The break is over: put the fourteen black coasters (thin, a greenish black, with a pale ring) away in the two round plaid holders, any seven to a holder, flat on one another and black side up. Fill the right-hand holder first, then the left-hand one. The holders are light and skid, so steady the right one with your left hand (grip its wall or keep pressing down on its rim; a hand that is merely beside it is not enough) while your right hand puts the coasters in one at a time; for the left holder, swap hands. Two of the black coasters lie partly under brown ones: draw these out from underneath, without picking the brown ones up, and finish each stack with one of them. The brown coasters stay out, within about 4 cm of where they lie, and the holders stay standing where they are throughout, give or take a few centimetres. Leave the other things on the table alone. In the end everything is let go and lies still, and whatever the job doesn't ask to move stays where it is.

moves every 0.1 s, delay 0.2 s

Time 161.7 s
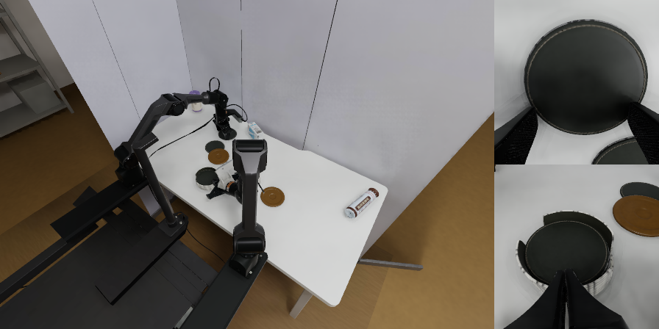C548 R464710413438548562571500571000 L470719502500600500554500416081

L500506497
L501499497500502500500
L501493497500505500500
L500481497501511499500
L500469497502517498500
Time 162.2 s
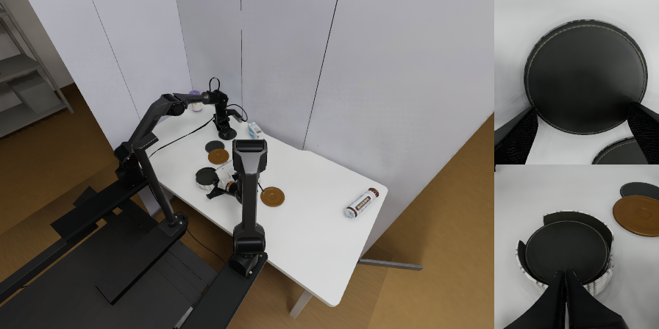C548 R464710413438548562571500571000 L470719502500600500553500415081

L496467492502521498500
L492472487501523500500
L487484480498525503500
L485492476497525504500
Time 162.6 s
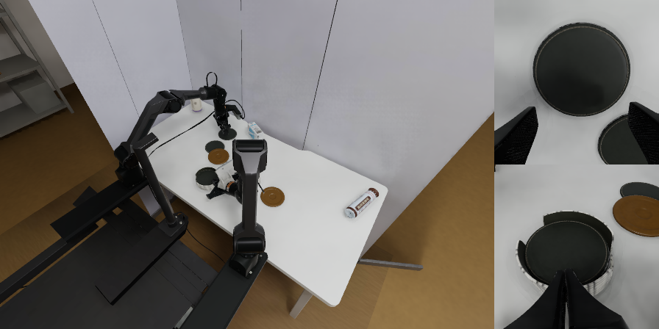C548 R464710413438548562571500571000 L469710502502600503538502407081

L483495473497526504500
L483496473498526503500
L484495474500526501500
L486495476501526500500
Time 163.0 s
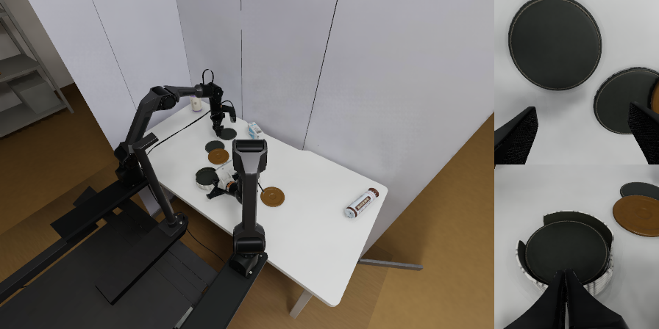C548 R464710413438548562571500571000 L463706495498600499511499401081

L487495477501525500500
L487495478501525500500
L486496477501526500500
L485496477501526500500
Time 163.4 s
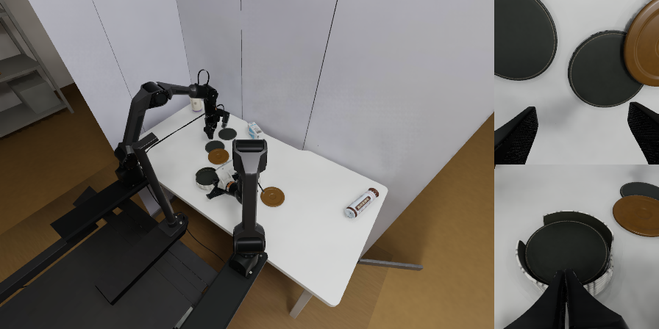C548 R464710413438548562571500571000 L457704487496600498484498401081

L486496477501526500500
L486497476501526500500
L489498472502526501500
L492499469502526501500
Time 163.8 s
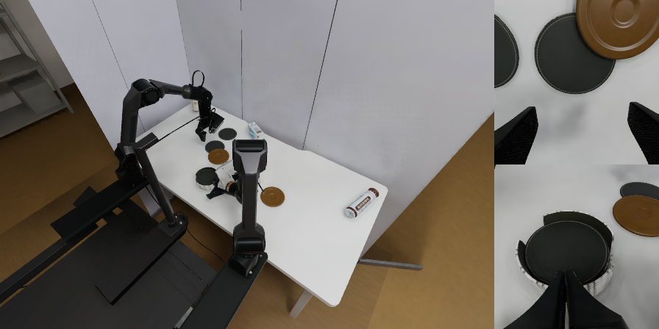C548 R464710413438548562571500571000 L451702479496600499457498410081

L497501464503525502500
L500502461503525502500
L503504458504524503500
L504504457505524503500
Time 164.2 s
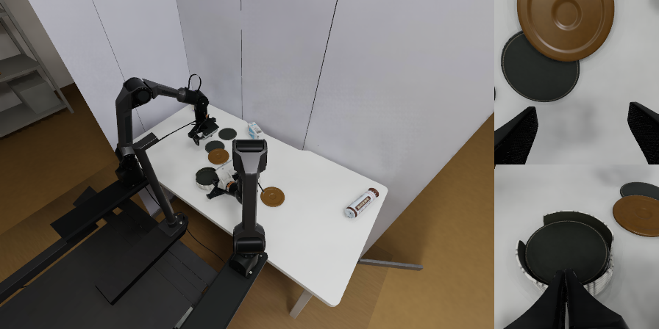C548 R464710413438548562571500571000 L448702469494600503434498425081

L504504469504517502500
L504504469504516501500
L504504466504517501500
L503504470503514501500
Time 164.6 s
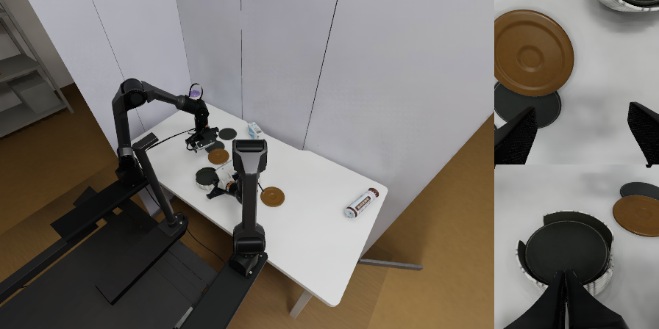C548 R464710413438548562571500571000 L449702457492599509417498444081

L504504472503513501500
L503504474503512500500
L503503475503512500500
L502503478502510500500
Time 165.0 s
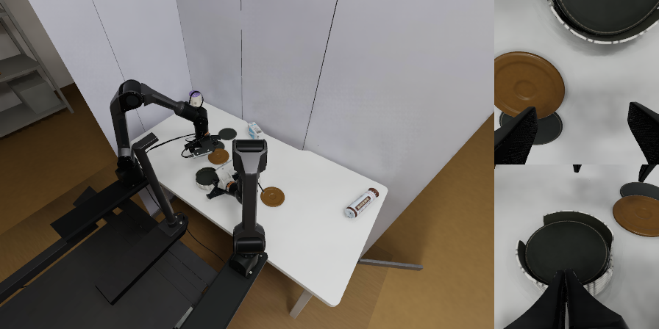C548 R464710413438548562571500571000 L451703447492599514409498459081

L501502486501506500500
L500502488501505500500
L500503488501505500500
L500503488501505500500
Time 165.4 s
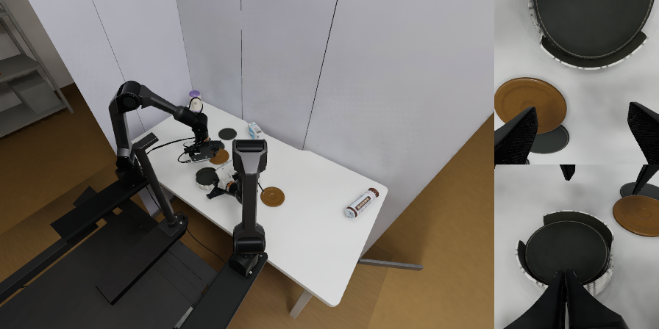C548 R464710413438548562571500571000 L452703442494598517405499469081

L500503488501504500500
L500503489501504500500
L500503489501504500500
L500503490501504500500
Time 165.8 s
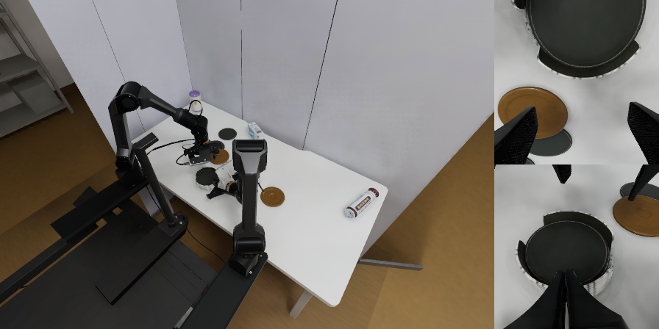C548 R464710413438548562571500571000 L452704439494598518404499474081

L499503492501503500500
L498503495
L498503497
L498503497
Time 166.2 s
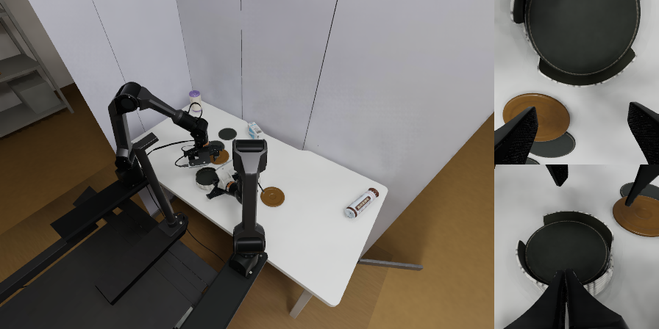C548 R464710413438548562571500571000 L453704436494598520403499477081

L498503497
L498503497
L499503497
L499502497
L499502498
L499502498
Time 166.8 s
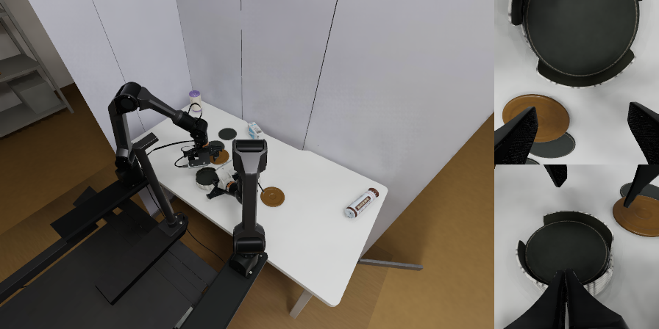C548 R464710413438548562571500571000 L453704436494598520403499478081

L499502498
L499502498
L499502498
L499502498
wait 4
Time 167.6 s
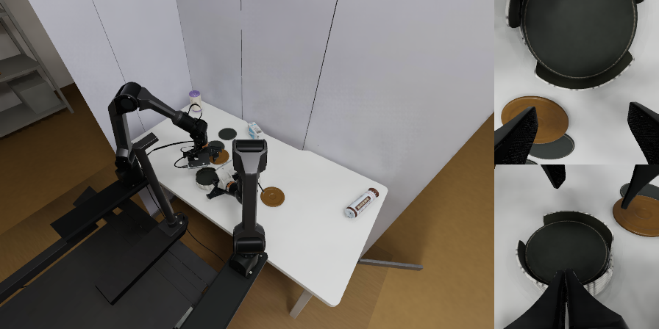C548 R464710413438548562571500571000 L452704436494598520403499478081

L500500503499497500519
L501500506499495500519
L502500513498488499509
L505500519497482499500
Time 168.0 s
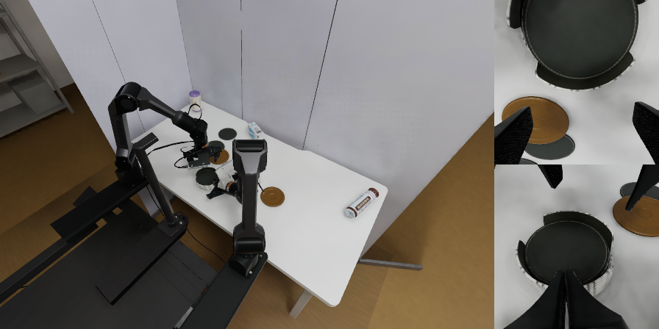C548 R464710413438548562571500571000 L452704436495598520403499477094

L506500522496478498500
L505500523495476499500
L503501524495475499500
L504501523495475499500
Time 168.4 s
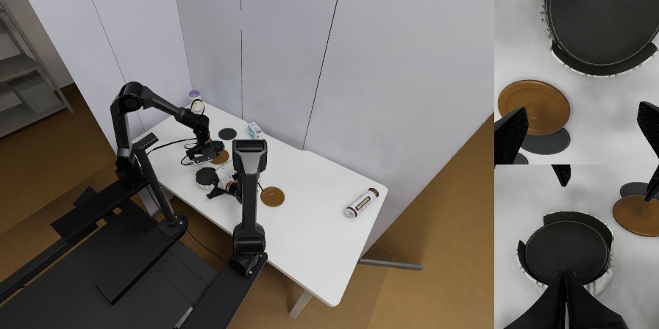C548 R464710413438548562571500571000 L454704442494598517408501461099

L504501524495475499500
L504500524495475499500
L504500523495475499500
L504500523495474498500
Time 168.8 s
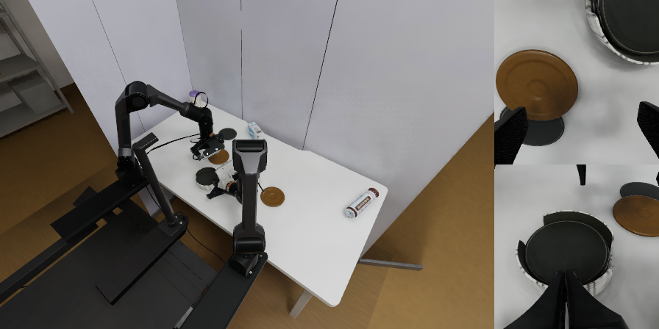C548 R464710413438548562571500571000 L456705450493599511422501437099

L504501523496474498500
L504501523496475497500
L504501524496475498500
L504500524496475498500
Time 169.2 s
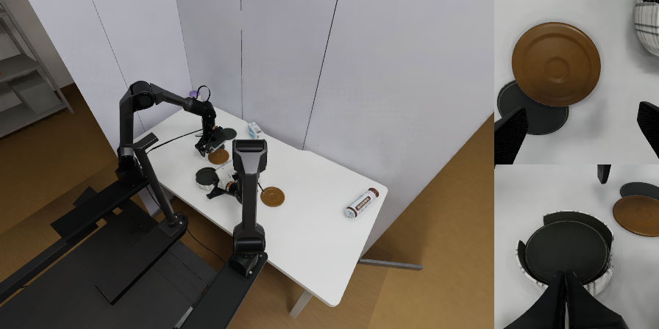C548 R464710413438548562571500571000 L458705458494600506442501418099

L505501524497475498500
L505501524497475498500
L505502524498474498500
L505502524498474498500
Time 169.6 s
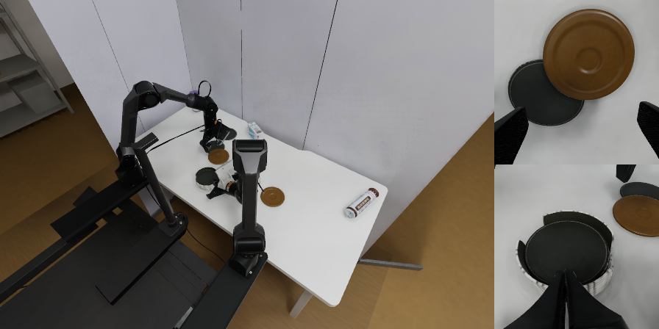C548 R464710413438548562571500571000 L460705466496600503466501406099

L504503524498474499500
L504503524498475499500
L504503525498475499500
L505503525498474499500
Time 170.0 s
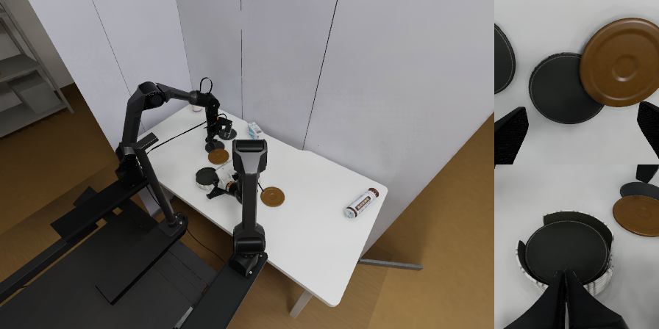C548 R464710413438548562571500571000 L461706475497600501493501400099

L505503525498474499500
L505503525498474499500
L504503524499475499500
L504502524499475499500
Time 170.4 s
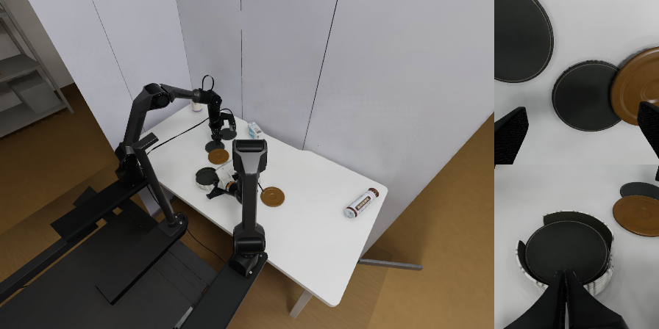C548 R464710413438548562571500571000 L463708483498600501521501402099

L502501516499482499500
L502501514499484499500
L502501513499486499500
L503501514499486499500
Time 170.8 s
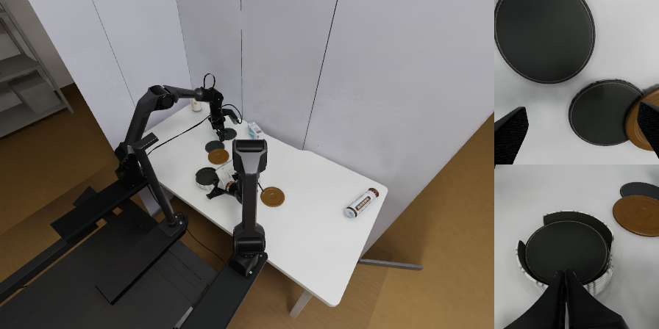C548 R464710413438548562571500571000 L465709490499600501543502410099

L501500512498488499500
L501500510498489499500
L501500509498490499500
L501500509499490499500
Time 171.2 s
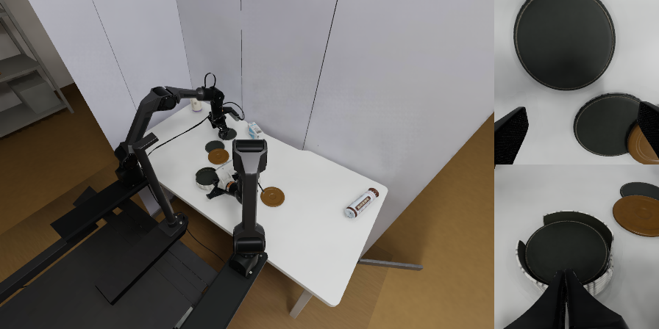C548 R464710413438548562571500571000 L466710494499600501555502416099

L501500509499491500500
L501500508499492500500
L500500506499494500500
L498499504499497500500
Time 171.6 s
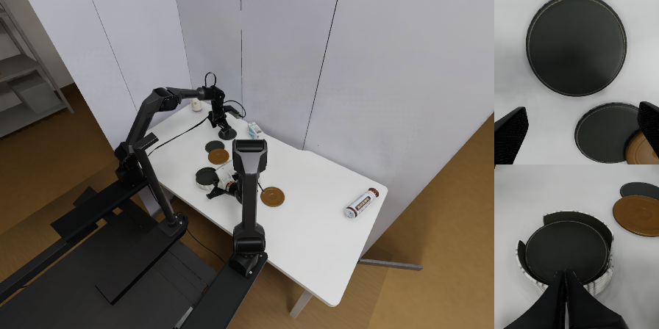C548 R464710413438548562571500571000 L467710497500600501562501422099

L498499503
L498499502
L499498502
L499498502
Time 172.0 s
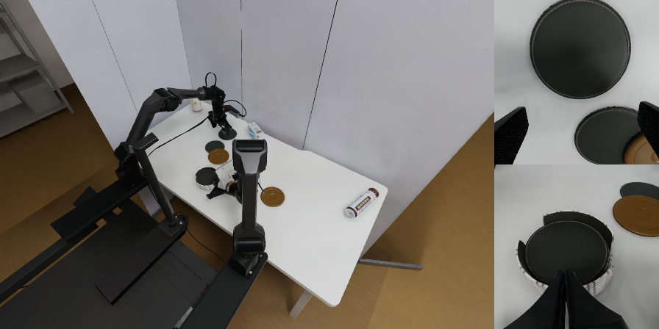C548 R464710413438548562571500571000 L467710498499600501564501424099

L499499502
L499499502
L499499502
L499499502
L499499502
L499499502
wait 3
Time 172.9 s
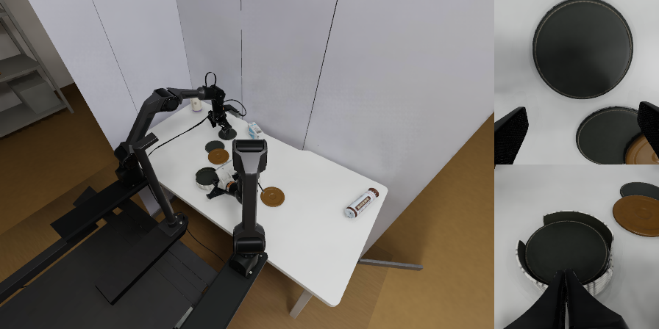C548 R464710413438548562571500571000 L466710498499600501565501424099

hold
L501507500
L501515500
L502521500
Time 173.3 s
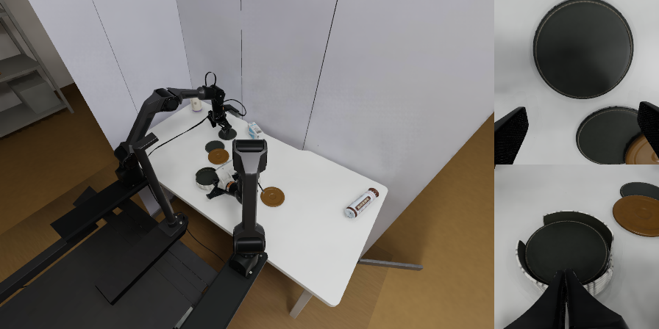C548 R464710413438548562571500571000 L466710498499600501565501424099

L502524500
L502522501
L502517501
L502511501
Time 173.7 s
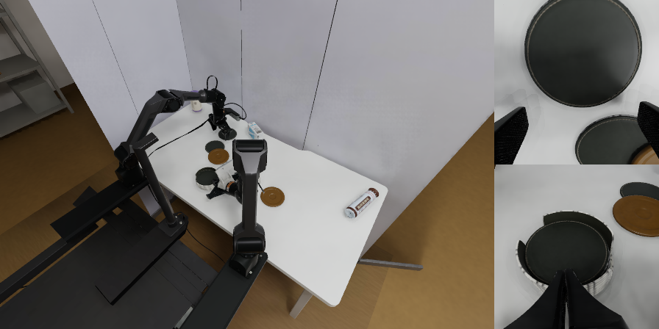C548 R464710413438548562571500571000 L466716498498600500565501424099

L502507502
L503504503
L505502504
L507500506
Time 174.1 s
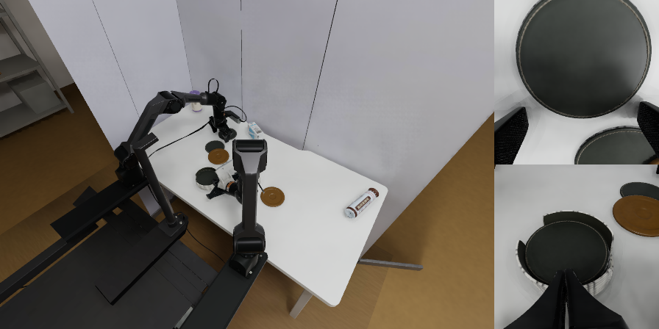C548 R464710413438548562571500571000 L466720498498600499565501424099

L507500506
L507500506
L506501505
L504502503
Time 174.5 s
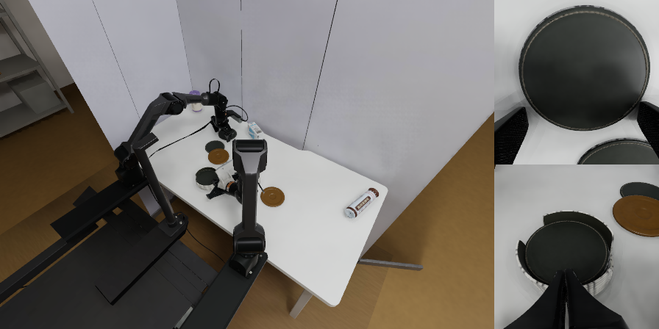C548 R464710413438548562571500571000 L469720500500600501565501424099

L503503502
L501502501500500500481
L500502500500500500481
L500502500500500500483
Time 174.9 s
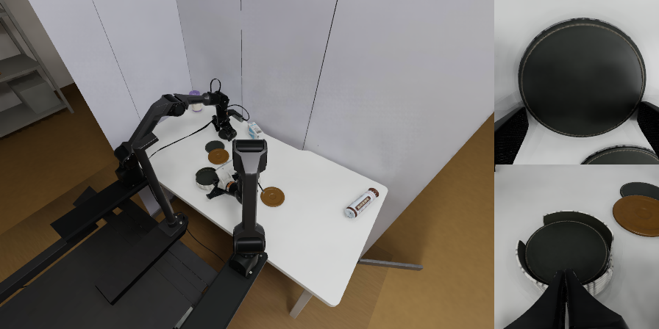C548 R464710413438548562571500571000 L470720502500600501565501424098

L500502500500500500484
L500502499499500500484
L500496499500503500490
L500491500500506500490
L499479499501512499490
L500467499502517497490
L497464496503521497490
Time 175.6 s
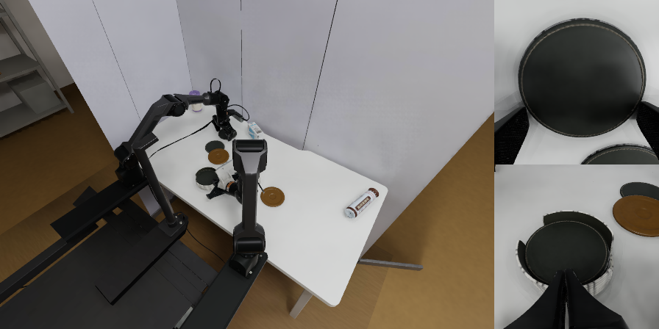C548 R464710413438548562571500571000 L470719501499600500563500422098

L493467492502523498490
L488479486500524501490
L485488481499525503490
L483492479498525504490
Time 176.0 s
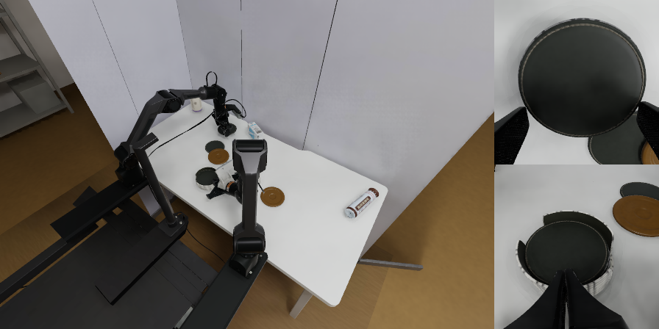C548 R464710413438548562571500571000 L469709500502600501544500410098

L483493478499526503490
L485492478500526502490
L486492478501526500490
L487492480502526499490
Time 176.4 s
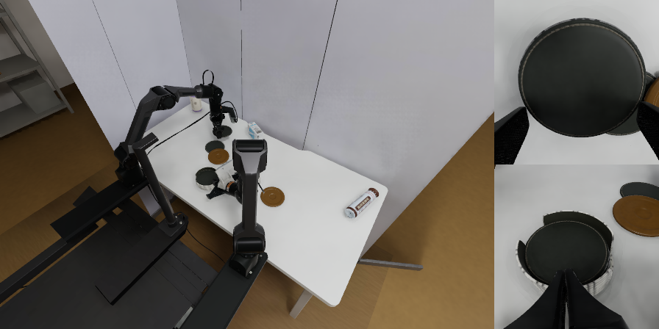C548 R464710413438548562571500571000 L462707493498600497519498402098

L487492481502527499490
L487492481502527500490
L487493481502527500490
L486493481503527500490
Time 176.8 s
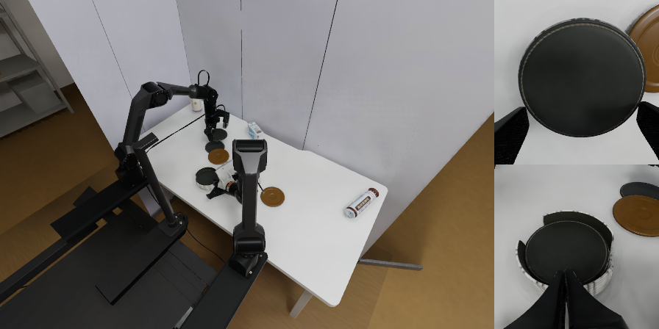C548 R464710413438548562571500571000 L457705486497600497491496400098

L486494481503527500490
L487494479503526500490
L488495478503526500490
L492496474503526501490
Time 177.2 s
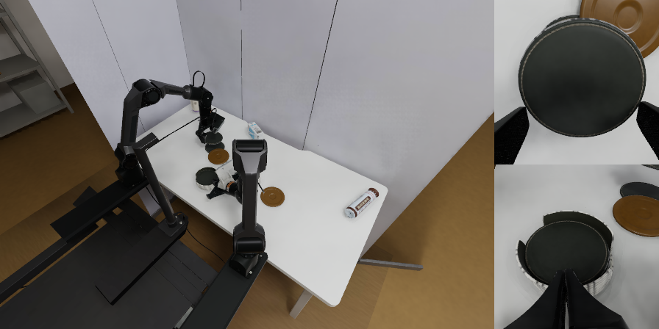C548 R464710413438548562571500571000 L452703479495600498464496407098

L494497471504527502490
L499499466504527502490
L501501463505526502490
L504502461506526502490
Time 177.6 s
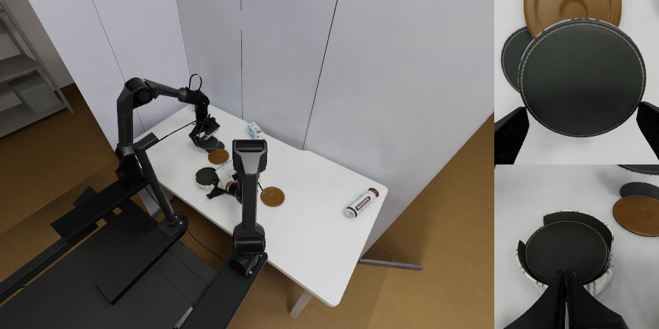C548 R464710413438548562571500571000 L448702470494600501440497420098

L505502459506526502490
L506502459506526502490
L506502460506524502490
L504502473505517501490
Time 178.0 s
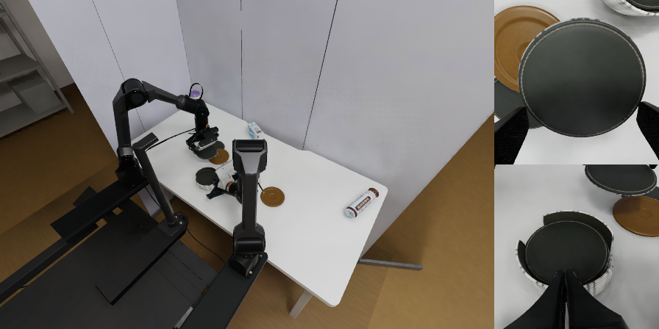C548 R464710413438548562571500571000 L449703456491599507420497440098

L503501477504515500490
L503501479504513500490
L503501479504513500490
L503501481504511499490
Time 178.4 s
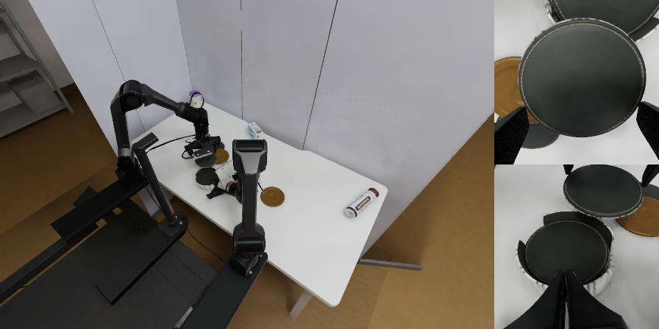C548 R464710413438548562571500571000 L451704446491599513409497458098

L502500485503509499490
L502500488503508499490
L502500490502507499490
L501500491502506499490
